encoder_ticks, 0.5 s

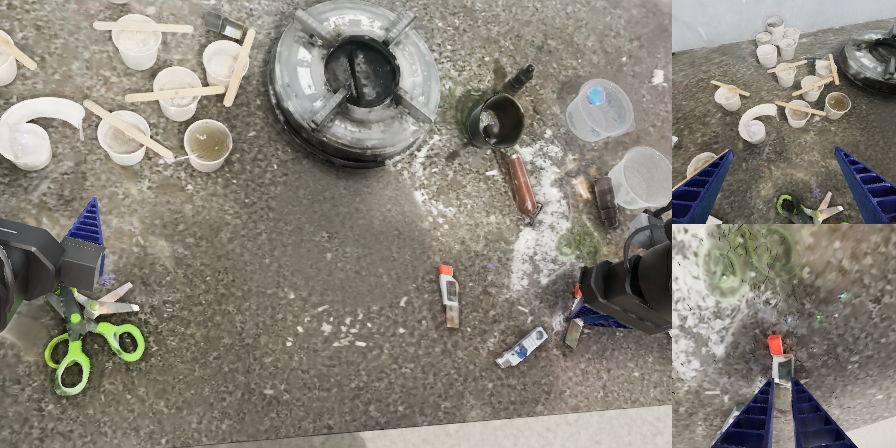R joints -17 -75 32 -119 -67 77 -22, 235 -330 13, 0 0 -100, -44 -90 0, 17. L joints 25 37 28 -143 57 58 97, 345 318 178, 79 -22 -57, -27 -96 -1, 103. Camera 155 195 717, 27 -26 -93, -7 -97 25
1850,1193,2417,694,1291,2921,1802,17,2333,2468,2363,426,2697,2712,3146,103

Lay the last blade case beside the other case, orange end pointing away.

1847,1171,2403,671,1268,2930,1813,4,2333,2468,2363,426,2697,2712,3146,103
